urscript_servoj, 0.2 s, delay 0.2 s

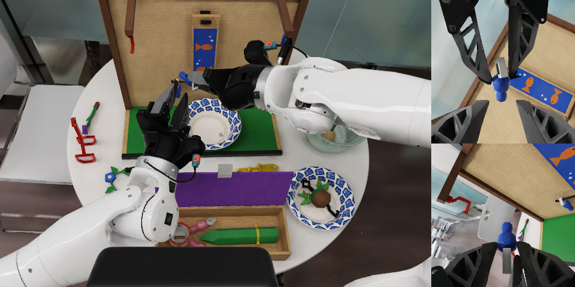R joints -141 38 132 -116 160 2 -1, 475 -21 327, 58 69 -43, 19 -63 -75, 19. L joints 72 -54 -34 -123 28 44 26, 463 7 309, 93 -30 19, 2 -48 -88, 27. Camera 3 -3 847, 53 -8 -84, -6 -100 6
servoj([-2.4689, 0.6615, 2.3064, -2.0262, 2.7992, 0.0281, -0.0141]) # right
rq_move(187) # right
servoj([1.2531, -0.9491, -0.5933, -2.1405, 0.4838, 0.7739, 0.4499]) # left
rq_move(156) # left

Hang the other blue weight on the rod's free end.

rq_move(255) # right
servoj([1.2270, -0.9809, -0.6237, -2.0912, 0.4952, 0.7450, 0.4049]) # left
rq_move(154) # left
